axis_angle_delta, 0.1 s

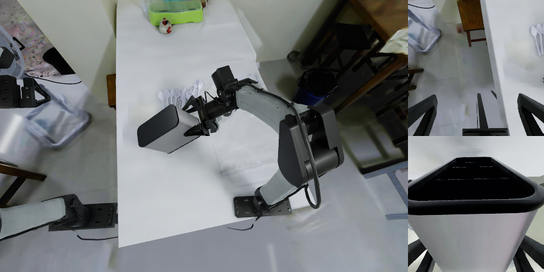R 263 -51 158, -18 88 -43, -98 -19 3, 82. L 269 350 305, 47 0 -88, 0 -100 1, 98. Camera -49 -80 705, 43 -5 -90, -6 -100 3

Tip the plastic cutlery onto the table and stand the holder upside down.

right position: 0.2 -0.2 -0.7; rotation: -0.94 -0.32 -0.09 1.0; gripper: 8.1
left position: 0.0 0.0 0.0
